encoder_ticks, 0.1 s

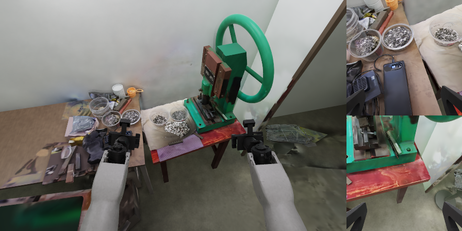R joints 5 -8 1 98 1 -40 0, 609 -274 206, 81 -6 -58, 3 -99 14, 89. L joints -5 10 -1 -98 -1 40 -1, 609 291 207, 80 10 -59, -1 -98 -18, 90. Torso joints -170. Base. Camera 158 60 914, 63 0 -78, 1 -100 0
2101,1958,2054,3167,2054,1597,2054,89,1996,2156,2040,931,2039,2505,2038,90,-170,0,0,2048

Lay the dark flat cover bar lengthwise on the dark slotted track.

2101,1958,2054,3167,2054,1597,2054,89,1996,2156,2040,931,2039,2505,2038,89,-170,10,2,2048
